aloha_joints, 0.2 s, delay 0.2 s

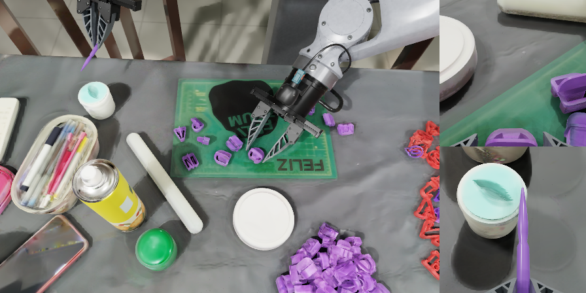R joints -54 27 -11 -140 93 -10 -38, 187 -415 101, 48 -27 -83, -32 -94 12, 6. L joints 23 -75 38 -97 -87 -16 47, 372 -119 17, 63 -53 -57, -64 -77 0, 36. Camera 624 -191 536, -45 0 -89, 0 100 0
[0.403, -1.311, 0.667, -1.685, -1.525, -0.277, 0.815, 0.43, -0.943, 0.465, -0.199, -2.440, 1.631, -0.178, -0.663, 0.08]

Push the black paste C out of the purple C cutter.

[0.405, -1.311, 0.668, -1.682, -1.523, -0.278, 0.813, 0.00, -0.960, 0.494, -0.144, -2.442, 1.551, -0.071, -0.624, 0.00]
